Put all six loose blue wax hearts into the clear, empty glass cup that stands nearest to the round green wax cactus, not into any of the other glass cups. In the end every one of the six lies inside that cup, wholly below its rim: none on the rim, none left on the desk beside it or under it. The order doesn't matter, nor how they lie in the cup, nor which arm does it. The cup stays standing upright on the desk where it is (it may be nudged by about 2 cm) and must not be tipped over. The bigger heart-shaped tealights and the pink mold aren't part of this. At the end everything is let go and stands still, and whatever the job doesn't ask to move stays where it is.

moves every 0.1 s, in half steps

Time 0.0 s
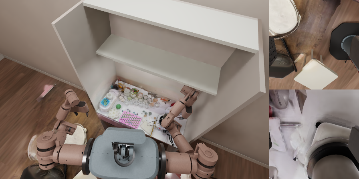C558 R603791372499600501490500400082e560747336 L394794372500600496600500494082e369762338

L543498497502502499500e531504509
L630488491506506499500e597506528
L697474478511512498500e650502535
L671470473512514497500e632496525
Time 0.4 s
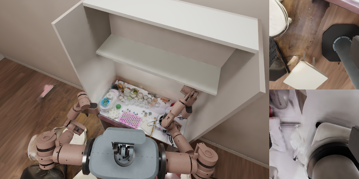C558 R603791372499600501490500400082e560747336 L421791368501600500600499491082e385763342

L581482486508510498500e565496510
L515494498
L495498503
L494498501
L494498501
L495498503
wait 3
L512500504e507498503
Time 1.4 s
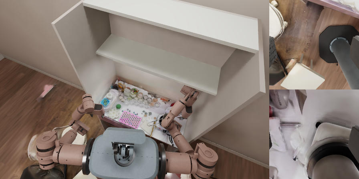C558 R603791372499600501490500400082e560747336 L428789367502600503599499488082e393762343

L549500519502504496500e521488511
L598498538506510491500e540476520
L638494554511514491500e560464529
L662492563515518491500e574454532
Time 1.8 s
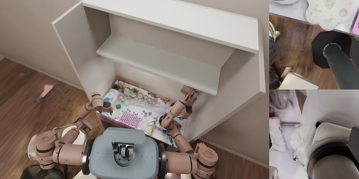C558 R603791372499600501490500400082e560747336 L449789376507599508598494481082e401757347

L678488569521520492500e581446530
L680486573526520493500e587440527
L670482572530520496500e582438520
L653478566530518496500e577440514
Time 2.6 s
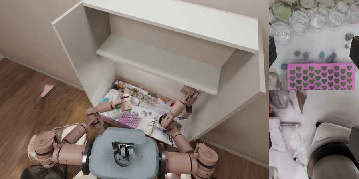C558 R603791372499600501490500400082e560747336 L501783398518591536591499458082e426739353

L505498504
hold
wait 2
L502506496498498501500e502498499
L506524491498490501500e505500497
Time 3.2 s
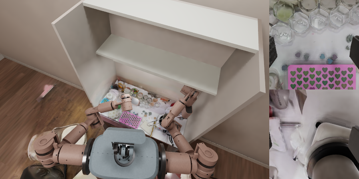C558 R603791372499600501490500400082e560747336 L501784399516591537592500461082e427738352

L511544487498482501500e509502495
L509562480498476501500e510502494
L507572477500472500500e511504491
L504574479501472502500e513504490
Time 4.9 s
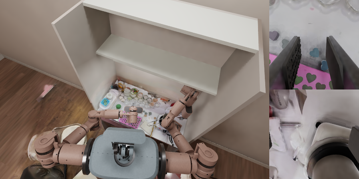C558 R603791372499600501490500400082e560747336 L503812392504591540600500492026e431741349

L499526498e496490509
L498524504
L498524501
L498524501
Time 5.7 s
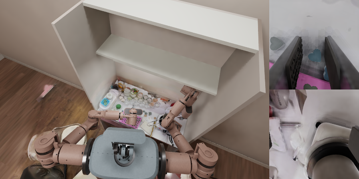C558 R603791372499600501490500400082e560747336 L504819392504591541600499491018e431741349

L499500503500500500483
L488504503498498501494
L494498501e497486511
L487484510e493476519
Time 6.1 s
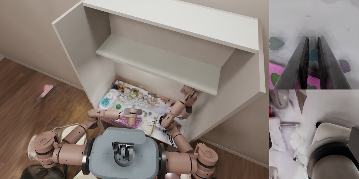C558 R603791372499600501490500400082e560747336 L503819392504591540600499492009e430739350

L480468521
L465456542501484502500
L452450555501468502500
L449448562500462500500
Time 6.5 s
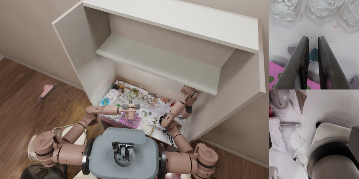C558 R603791372499600501490500400082e560747336 L495811400497591541600500507009e428733354

L449448562500462500500
L453452554500462500500
L461458547500462500500e518452510
L481476526500478500500e513466506
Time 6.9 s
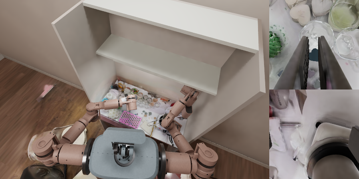C558 R603791372499600501490500400082e560747336 L486802411487592538595500533009e430726356

L495490510
hold
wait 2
L498508501
L497516502
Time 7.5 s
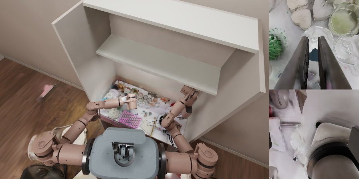C558 R603791372499600501490500400082e560747336 L486803411487592538594500534009e431725356

L496520500
L494520501
L495520503
L495520503e493496504
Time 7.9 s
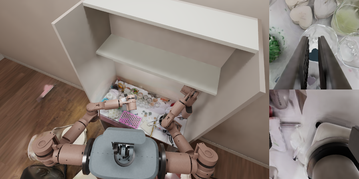C558 R603791372499600501490500400082e560747336 L485807411487592538594500534009e430727356

L496512500e494490506
L495506503
L498506501
L500504500500500500513
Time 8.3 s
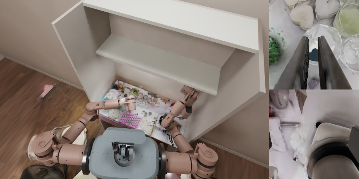C558 R603791372499600501490500400082e560747336 L484808412487591538594500533012e430726356

L500500500500500500513
L501494497500492500506
L503488493500484500500
L510472482500486500500e522472498
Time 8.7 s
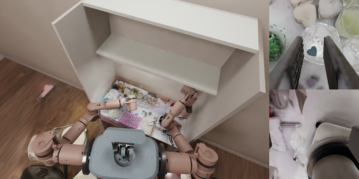C558 R603791372499600501490500400082e560747336 L484807411484592537592500540021e432725355

L515458475500490500500e518464503
L509470488
L503490498
hold
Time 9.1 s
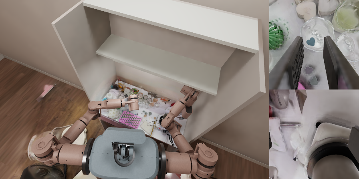C558 R603791372499600501490500400082e560747336 L486802408483591537590500543021e434722355

hold
L501506495e501510497
L506524482500502500500e502536487
L507544470e502562476
L507554458e504574467
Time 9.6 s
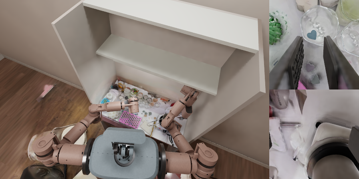C558 R603791372499600501490500400082e560747336 L487807405483591537591500543021e434729353

L503550458e504570465
L502536468e502548473
L501518486e503520486
L500504496
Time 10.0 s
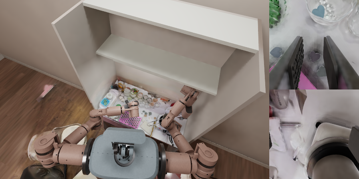C558 R603791372499600501490500400082e560747336 L487813400483591537591500542021e434738348

hold
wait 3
L502508499
L503516498
L504520495
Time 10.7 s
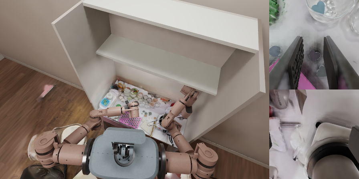C558 R603791372499600501490500400082e560747336 L487815400483591537591500542021e435738348

L502520496e504492502
L502520496e504490502
L500518500
L500516500
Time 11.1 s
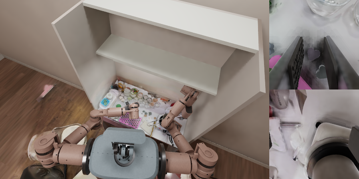C558 R603791372499600501490500400082e560747336 L488819399483591537591500542021e435738348

L500512500
L500506500500498500486
L501502502500498500486e501486506
L499500498500498500495e499482510
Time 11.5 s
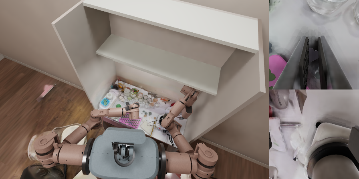C558 R603791372499600501490500400082e560747336 L488819399483591537591500542009e436737348

L500494500
L499476498
L500454500
L497440525500484500500
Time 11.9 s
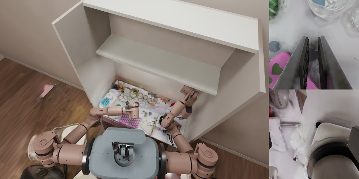C558 R603791372499600501490500400082e560747336 L488814399482592536589500545009e435732351

L492434549501470495500
L494450544503482498500
L499480517e511438510
L499496503e508464505
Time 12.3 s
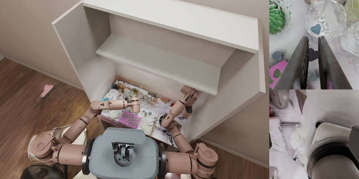C558 R603791372499600501490500400082e560747336 L487807404480592534584498554009e439717354

L499494505
hold
hold
hold
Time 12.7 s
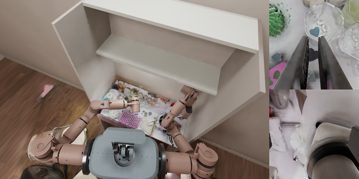C558 R603791372499600501490500400082e560747336 L487807405480592535584498554009e439715355

hold
hold
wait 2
L502500511500512500500
L505500523500526500500
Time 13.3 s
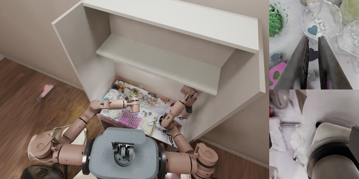C558 R603791372499600501490500400082e560747336 L487807406482592535587498548009e438715355

L502500529501526502500
L501500528501522502500
L500500519500516500500
L500502516500510500500
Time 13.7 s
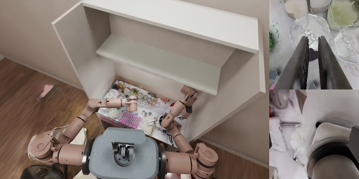C558 R603791372499600501490500400082e560747336 L488807410487592538594499535009e434715357

L501502518500508500500
L500502512
L500502507
L499502505
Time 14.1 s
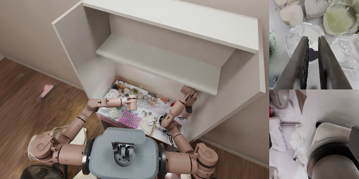C558 R603791372499600501490500400082e560747336 L488807413488591539595499532009e434715357

L500500504501500502513
L501498502500500500513
L501492497500500500505
L500488493498498501500
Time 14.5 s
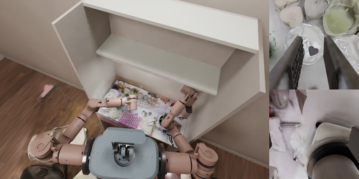C558 R603791372499600501490500400082e560747336 L488807413487591539595499532021e435714357

L503472482500492500500
L507458473500486500500
L504472484500492500500
L504490495
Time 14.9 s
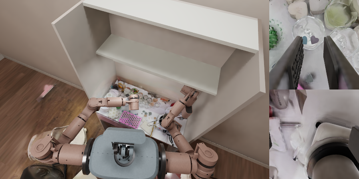C558 R603791372499600501490500400082e560747336 L489801409485592538592499538021e436711357

hold
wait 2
L495504496e499508498
L491514485498492501500e496526498
L481524469498482501500e495550491
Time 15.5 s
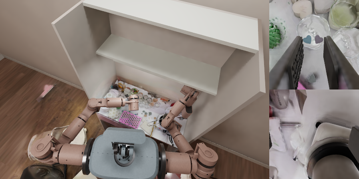C558 R603791372499600501490500400082e560747336 L487802407483591537590500543021e435715357

L472534458497474499500e490572487
L462538453497470499500e485584483
L453538454498466501500e485586479
L451536457498466501500e487578475
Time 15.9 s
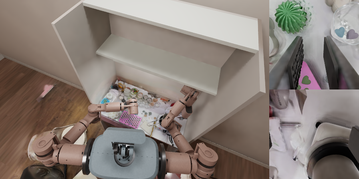C558 R603791372499600501490500400082e560747336 L479808399475591532578500562021e433729353

L455532464500470500500e488564477
L471522476500480500500e491542485
L488510488498492501500e498516492
L498502497
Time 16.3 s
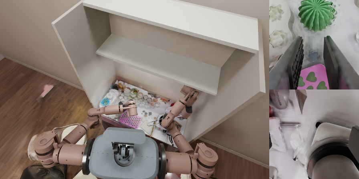C558 R603791372499600501490500400082e560747336 L474812395471591529570500571021e431737351

hold
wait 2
L500510500
L500518500
L499522498
